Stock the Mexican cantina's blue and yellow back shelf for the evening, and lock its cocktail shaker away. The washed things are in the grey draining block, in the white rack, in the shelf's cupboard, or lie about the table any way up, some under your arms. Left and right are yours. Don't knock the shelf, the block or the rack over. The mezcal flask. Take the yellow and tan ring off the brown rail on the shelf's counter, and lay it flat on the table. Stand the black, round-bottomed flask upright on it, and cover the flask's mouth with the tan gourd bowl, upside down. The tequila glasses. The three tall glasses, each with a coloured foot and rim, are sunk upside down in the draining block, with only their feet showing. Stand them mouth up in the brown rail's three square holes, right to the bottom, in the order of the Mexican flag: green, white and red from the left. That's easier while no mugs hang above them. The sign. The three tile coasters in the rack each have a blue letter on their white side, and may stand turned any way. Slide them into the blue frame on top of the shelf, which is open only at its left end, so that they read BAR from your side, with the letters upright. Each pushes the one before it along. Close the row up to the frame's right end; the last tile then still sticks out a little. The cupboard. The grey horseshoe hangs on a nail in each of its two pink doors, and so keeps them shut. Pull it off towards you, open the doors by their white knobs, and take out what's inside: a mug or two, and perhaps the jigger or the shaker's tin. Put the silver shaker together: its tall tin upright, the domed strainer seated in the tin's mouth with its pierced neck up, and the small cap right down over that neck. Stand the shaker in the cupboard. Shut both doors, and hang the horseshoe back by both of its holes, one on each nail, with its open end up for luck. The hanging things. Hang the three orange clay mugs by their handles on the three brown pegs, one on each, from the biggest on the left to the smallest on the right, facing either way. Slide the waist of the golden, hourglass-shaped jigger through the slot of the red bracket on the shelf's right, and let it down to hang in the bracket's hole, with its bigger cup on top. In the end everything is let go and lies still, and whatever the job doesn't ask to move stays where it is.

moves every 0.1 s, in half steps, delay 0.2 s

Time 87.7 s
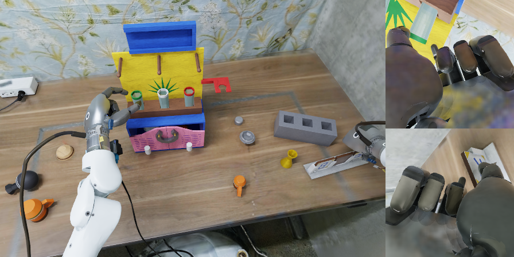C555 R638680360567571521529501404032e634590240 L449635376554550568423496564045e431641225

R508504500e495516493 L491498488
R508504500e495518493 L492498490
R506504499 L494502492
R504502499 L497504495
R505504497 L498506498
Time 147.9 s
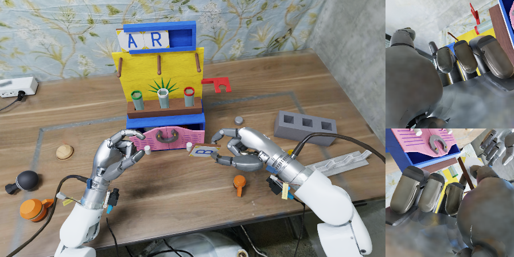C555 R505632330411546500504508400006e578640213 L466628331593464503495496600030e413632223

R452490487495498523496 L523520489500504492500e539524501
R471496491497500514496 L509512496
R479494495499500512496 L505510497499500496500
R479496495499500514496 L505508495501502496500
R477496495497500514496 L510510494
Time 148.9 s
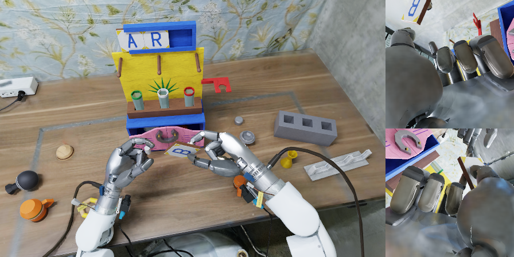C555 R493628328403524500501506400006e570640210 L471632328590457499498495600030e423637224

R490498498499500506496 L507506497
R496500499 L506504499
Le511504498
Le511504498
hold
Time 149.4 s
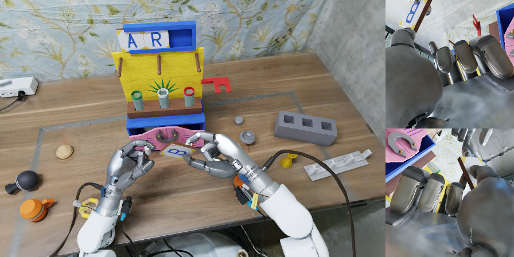C555 R491628328402520500501505400006e568640210 L471633328590456499499495600030e424638224

hold
L502502498
L504502499
hold
hold
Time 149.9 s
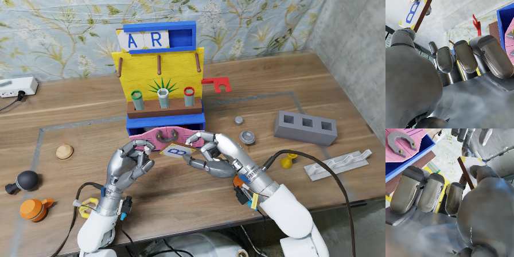C555 R491628328402520500501505400006e568640210 L471633328590456499499495600030e425639223

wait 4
L517492498502500498500
L529484498504500499500
L530482497
L521486499504500499500
L519490498e519508496
L519490498e520508494
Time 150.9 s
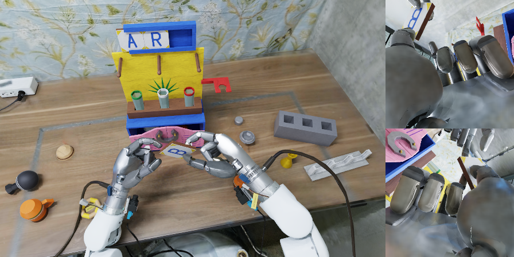C555 R491628328402520500501505400006e568640209 L477630328590456497499493600030e428639223

L510490500
L506492501502498498500
L508492500
L511492498
L513490499
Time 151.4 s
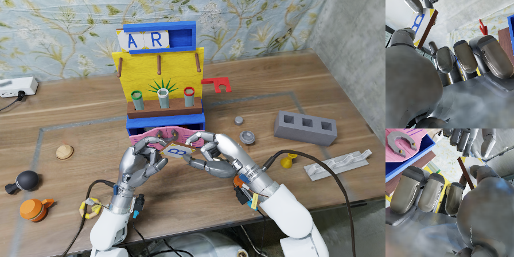C555 R491628328402520500501505400006e568640209 L480629328589455497499492600030e430640222

L508494500
hold
hold
hold
hold
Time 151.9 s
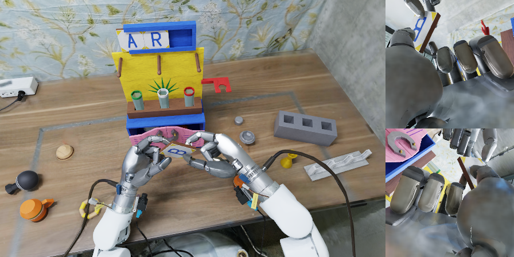C555 R491628328402520500501505400006e568640209 L481628328589455497499491600030e430641222

L500500500500500500469
L500500500500500500469
L500500500500500500494
hold
hold
hold
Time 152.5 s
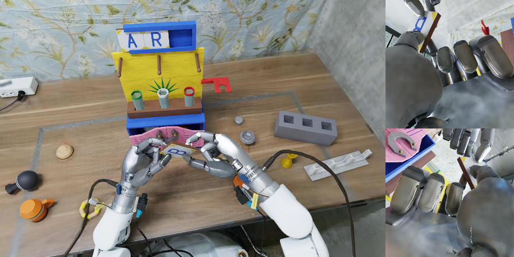C555 R491628328402520500501505400006e569640209 L481628328589455497499491600006e430641222

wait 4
R500500500500500500522
R500500500500500500522
R522496501500500500515
R545492500
R561506502507498487500
R563520504512494476500
R546526506513494472500 L484480517498500508497
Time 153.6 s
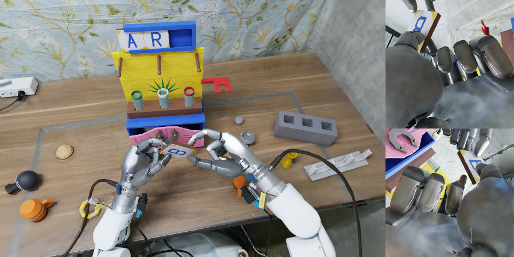C555 R497627327402521499502506400023e572639210 L481628328589455497499491600006e429640222

R529528507512496474500 L470460534498498516497
R519528504510494476500 L458444542500496518497
R519528504510494476500 L462440542500498518497
R519528504512494474500 L464442541500498518497
R518528504512494476500 L462442541501498521497
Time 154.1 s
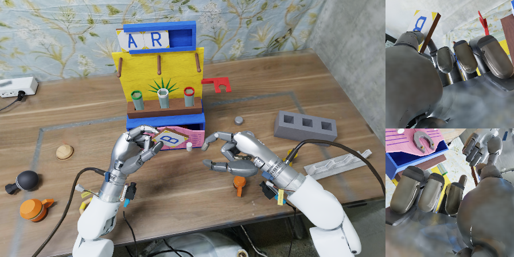C555 R505633328409542497510515402023e581639214 L475620335594466500498495600006e420636222

R519528504510494476500 L462442541499498520497
R519530504510494474500e538494523 L462442542499498520497e456466513
R519528504512494474500 L464440541500498518497e461468516
R518524504512494476500 L462444542500496518497
R518524504512494476500 L459446544499496520497
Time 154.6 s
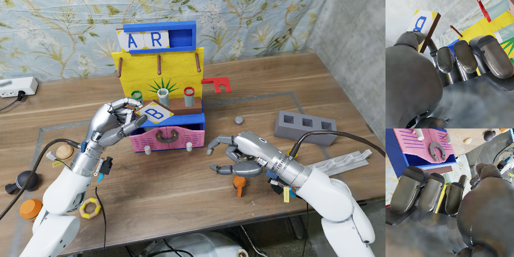C555 R508640328421561498520522404023e589638219 L466608346598483502498496600006e407627225

R519526504512494476500 L459448546499496520497
R519524504512494476500 L456452547501498523497
R519526504510494476500 L453458551499498524497
R518524504510494476500 L451460554499496524497
R518522504512492474500 L451466554499496524497
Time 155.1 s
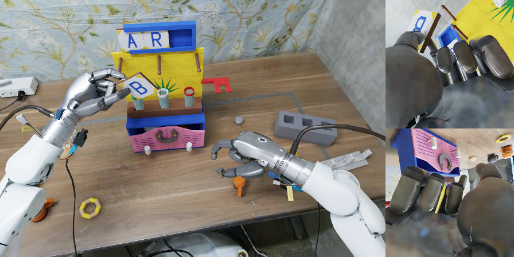C555 R513647329436577500531526408023e595637223 L455597358600504504496498600006e399617233

R518522504512492474500 L450474556499496524497
R518522504512494476500 L450480556499496524497
R518524504512494476500 L450484556499496524497
R518524502512494476500 L448488558496496526497
R516522504512494476500 L452490557497496524497
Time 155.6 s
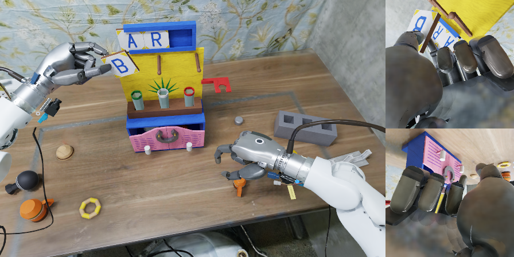C555 R516652329452588505541527413023e600635227 L445593370597523506494499600006e395608243

R516522502512492476500 L452488557499496524497
R516524502512492476500 L452492559499496524497
R516524502512494476500 L450490556497496522497
R516528502513492472500 L476490552498496518497
R518532500516490467500 L501490548498496516497
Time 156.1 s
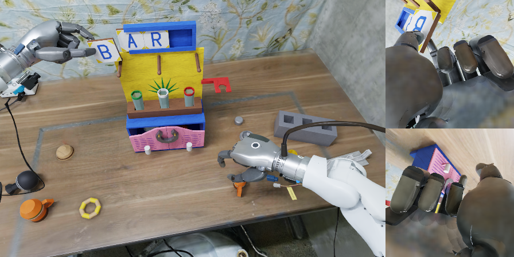C555 R521659330471595513551526418023e603633229 L433593384589544508491501600006e396599256

R520536501516490465500 L510494527500500508497
R518534500516490465500e524486514 L504496509
R519534498516488465500e521486515
R517534498516488467500
R509522496508494481500
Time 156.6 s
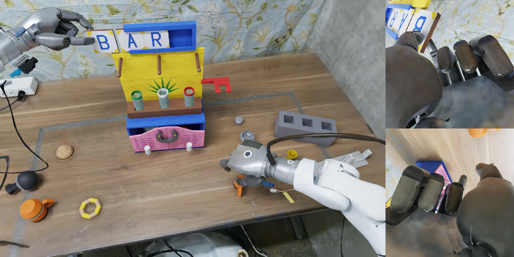C555 R527667331500597526564520426023e607631232 L433592390586550509490500599006e398594263

R507520495506494483500
R514524501509494478500
R511522498509494478500
R503512497505496489500
R502510498504496491500
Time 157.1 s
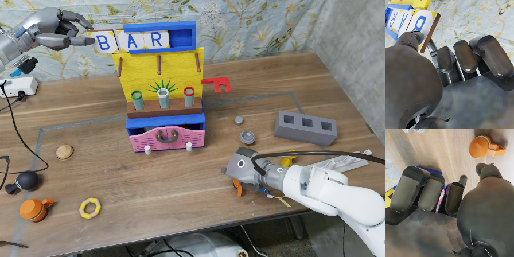C555 R530673331517592535571513431023e609630233 L433592390586550509490500599006e398594263

R510512502505496487500
R508512500505496487500
R506512499505496487500
R506514499505496487500
R506512499505496489500
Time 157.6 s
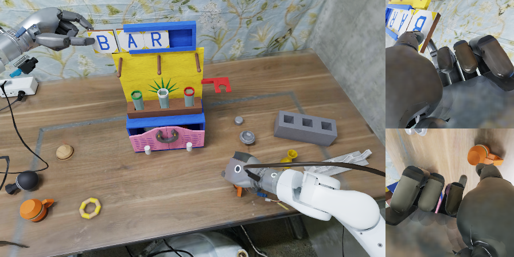C555 R532677331526588540575508434023e609630234 L433592390586550509490500599006e398594263

R504506499503498495500
hold
hold
hold
hold
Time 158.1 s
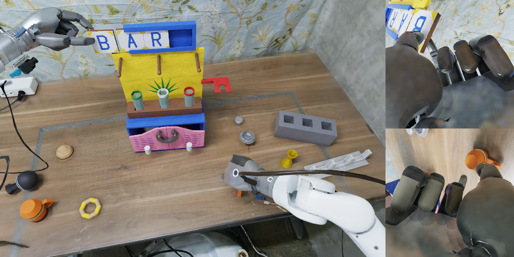C555 R532678331528587542576507435023e609629234 L433592390586550509490500599006e398595262

L498500500500498492497
L498502498502496482497
L497506495501494476497
L497510493502494474497
L503506497503496480497
L509506498502498484497
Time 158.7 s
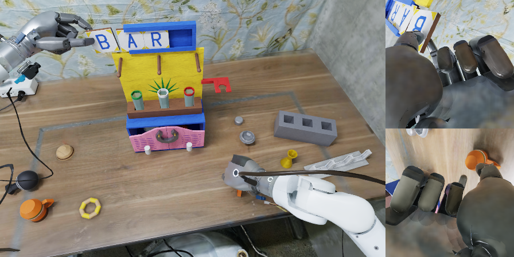C555 R532678331528587542576507435023e610629234 L432592389592537512487500599006e399598261

L513500499502498490497
L515500499
L513500499
L510500500
L510502500
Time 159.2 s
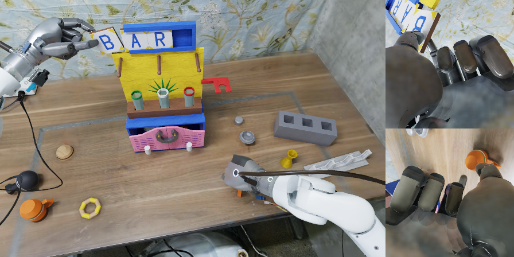C555 R532678331528587542576507435023e610629234 L435593389594530514485500599006e400602259

L510502500
L512504501
L512504501
L512504501
L506504499
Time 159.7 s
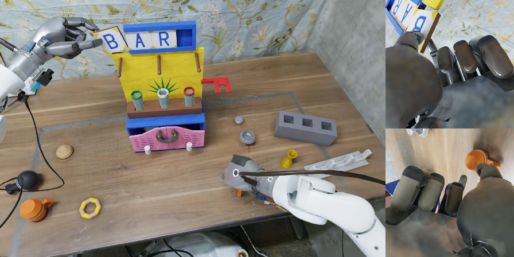C555 R532678331528587542576507435023e610629234 L438592389594530514485500599006e400603258

hold
L501504504498500502497
L500504508499500504497
L503500507498500518497
L507498504497500530497
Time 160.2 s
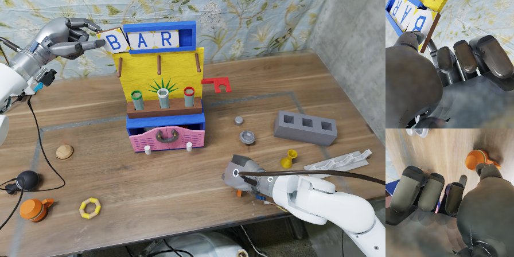C555 R532678331528587542576507435023e610629234 L439593390593533514485500599006e400602259

L506498499497500520497
L504498499
L506504499499500504497
L510500500498500508497
L514496501498500510497
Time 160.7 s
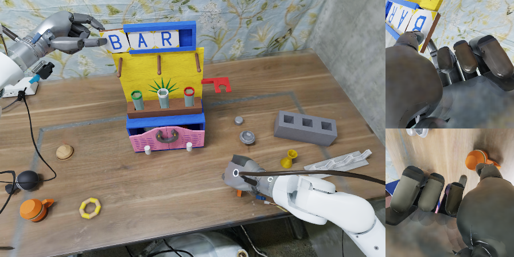C555 R532678331528587542576507435023e610629234 L440593390589544513485499599006e398599259

L512498501498500508497
L513498499499500506497
L512498501499500506497
L514498501
L516498500
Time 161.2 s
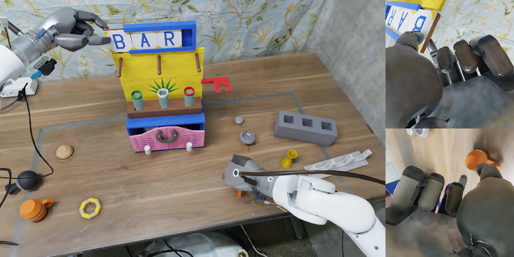C555 R532678331528587542576507435023e610629234 L443592391586550513485500599006e398598259

L516500500
L513500499
L514502501
L516502500
L515502499
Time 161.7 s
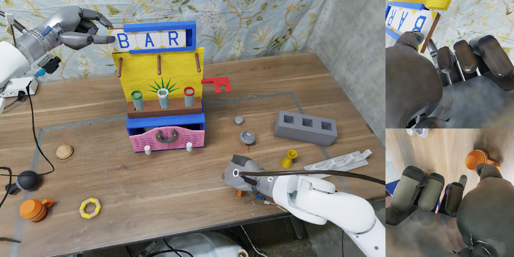C555 R532678331528587542576507435023e610629234 L446592391585551513485500599006e398597260

L512502501
L516502502
L515502499
L508502500
hold
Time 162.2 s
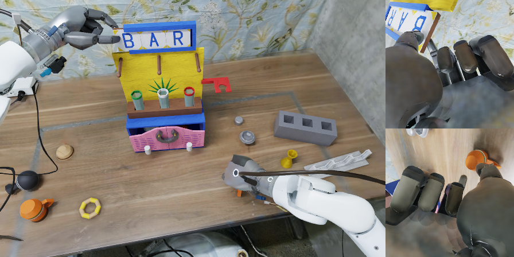C555 R532678331528587542576507435023e610629234 L449592391585550513485500599006e398598260

hold
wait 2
L506502499
L510502500
L512500501
L512500501
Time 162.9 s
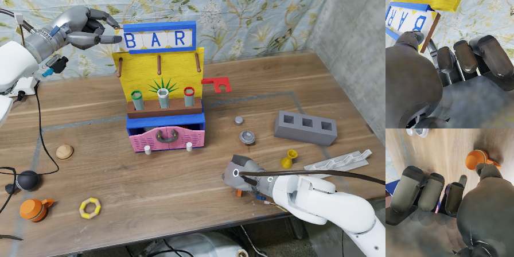C555 R532678331528587542576507435023e610629234 L450592391585550513485500599006e398598260

L508500500
L500500500
hold
hold
hold
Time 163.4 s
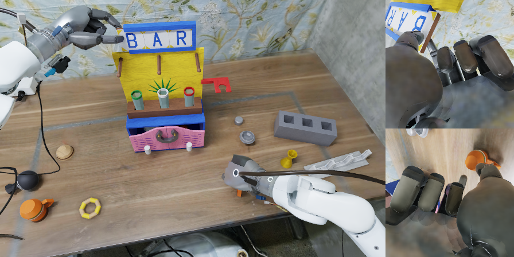C555 R532678331528587542576507435023e610629234 L451592391585550513485500599006e398598260

hold
R500502502500500500540 L500500500500500500521
R500504502500500500540 L500498500500500500521
R501508504500500500523 L488492497500500500514
R501512504500500500506 L476486497
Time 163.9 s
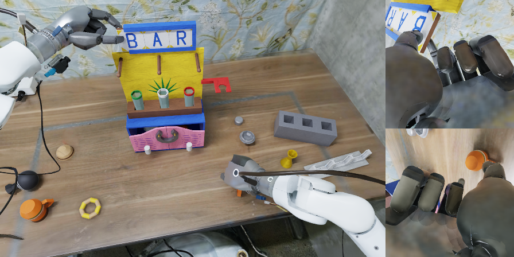C555 R533678331528586542576507435061e609629234 L451592391585550512486500599021e398598260

R505522507 L464478498
R506528510 L464476498
R506530510498502502500 L467478499
R505524507 L473482500
R503518507 L478486499
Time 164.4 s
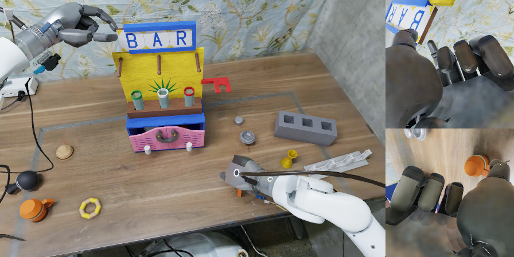C555 R534683333528586542576507435064e609629234 L445589390585551512486500599022e397596260

R500510502 L484490498
R501510504 L490494500
R501512504 L494496501
R503516505 L496496501
R501516504 L496496501
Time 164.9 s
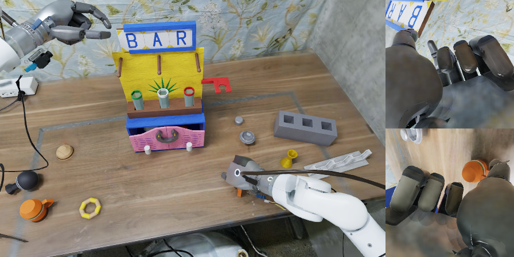C555 R535686335528586541575507435064e609630234 L443587390585551512486500599022e397595259

R499510504 L496496501
R498504502 L496498501
hold
hold
hold
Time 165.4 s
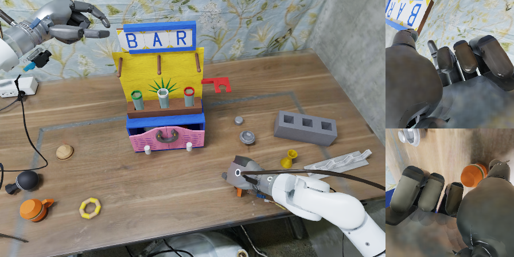C555 R536687336528587541575507434064e609630235 L442587390585550513485500599022e396595260

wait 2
R500500500500500500460
R500500500500500500460
R500500500500500500460
R500500500500500500466
R500500500500500500466
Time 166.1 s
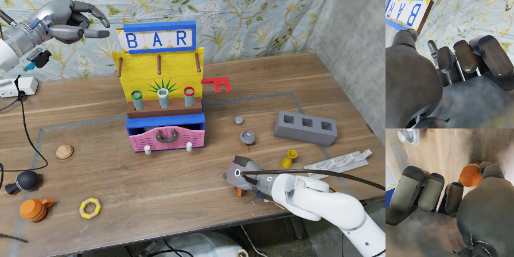C555 R535687336528587541575507435036e609630235 L442587390585550513485500599022e396595259

R500500500500500500466
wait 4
R500480500 L488520483497498512540
R500460500 L474540463497498524540
R501450504 L471548458496498526540
R498446510497504503490 L473550459494498525528
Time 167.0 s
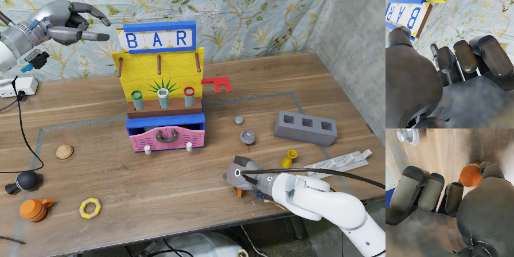C555 R535685335528587540575506434036e609630236 L439590387581557513484499599059e394594256

R493444513492508508490 L473552457494498527517
R493444521494510509490 L473548459494498525505
R493452523491512512490 L475548457496498526500
R488460524488514516490 L471552456496498528500
R490466524489516514490 L473548459494498525500
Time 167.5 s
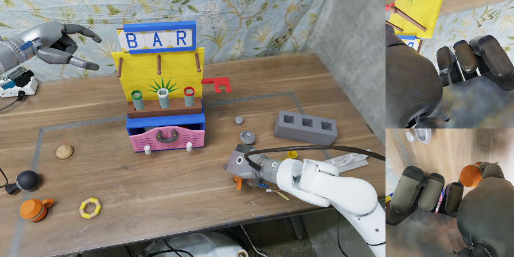C555 R533673336523592531570506429036e608631241 L432601377566574512483499598086e388591245

R490468524487516513490 L473546459494498525500
R487466522484516515490 L471550456496498528500
R487470522486514515490 L473548459496498526500
R484464523484516517490e496498536 L474548459494500525500
R482460525479520520490e498494543 L473550457496498528500
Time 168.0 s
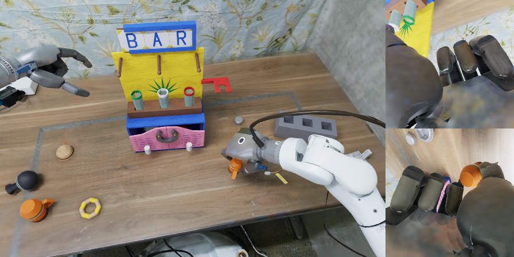C555 R529665341514598516560505420036e604633248 L424613366547588510481499598086e384586235

R491472521489514512490 L482534471496498518500e498504475
R490474518489512512490 L484536470496500518500e500508475
R483468519479518518490 L476540464497498522500
R487472520487514513490e513482532 L480532473498498516500
R485470519489512514490e523474532 L482534469496500518500
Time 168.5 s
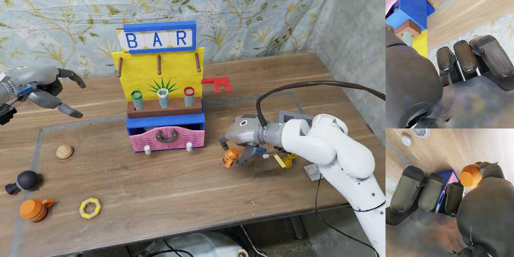C555 R525658345500600499547499412036e602632256 L417622358528596508480498598086e383584227

R486466517482516516490 L474544461497498524500e499494469
R488474516487512511490 L480534471496498518500e501508476
R488472518487514513490e510482527 L487536468496500516500
R481466518479518520490e515476532 L475538466497498524500
R492474519487512511490 L480532471496498518500
